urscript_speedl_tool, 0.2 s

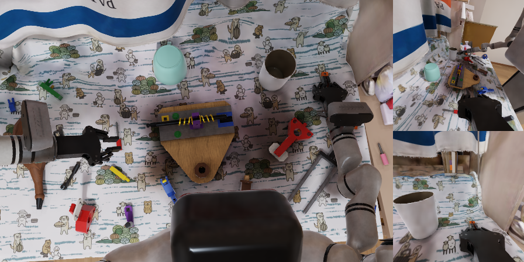R 362 952 339, 0 42 91, 100 0 0, 5. L -193 816 136, 78 61 15, 29 -13 -95, 20. Camera 964, 0 98 20, 100 0 0

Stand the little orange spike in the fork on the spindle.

speedl(in_tool([0.043, -0.001, -0.021, -0.01, -0.01, 0.01]), a=5) # right
rq_move(255) # right
speedl(in_tool([0.000, 0.000, 0.000, 0.00, 0.00, 0.00]), a=5) # left
rq_move(179) # left
